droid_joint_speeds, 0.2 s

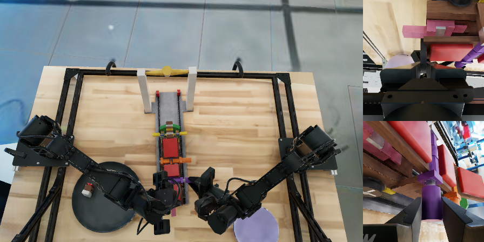R joints 38 111 57 3 62 -18, -120 -54 96, 52 76 -38, 55 4 84, 19. L joints -24 110 77 -15 -23 -27, -198 0 121, 2 -71 -70, 100 8 -5, 8. Camera -307 -1 1037, 40 -1 -92, 1 -100 2

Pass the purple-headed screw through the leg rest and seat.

[-0.14, -0.26, -0.01, -0.29, -0.55, 0.49, 0.92, 0.00, 0.00, 0.00, 0.00, 0.00, 0.00, 1.00]
